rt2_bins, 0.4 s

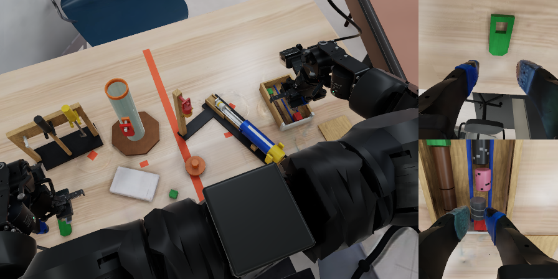R 292 -295 38, 10 0 -100, -1 -100 0, 15. L 214 307 43, -17 2 -99, 2 -100 -3, 38. Camera -46 67 798, 39 -16 -91, -37 -93 0

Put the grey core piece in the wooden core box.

0 128 128 121 128 128 128 255 128 128 128 128 128 128 151
